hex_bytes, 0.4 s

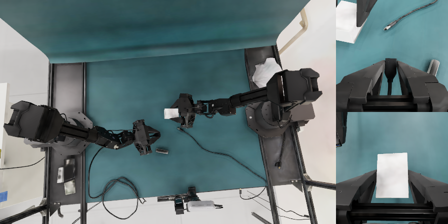R 13 941 202, -79 61 1, 0 -1 100, 42. L -59 945 103, 77 61 21, 26 0 -97, 16. Camera 1007, -1 98 22, 100 1 0

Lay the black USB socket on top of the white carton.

84C5BC9298F17B174A84C81F7906D1800800800FFF
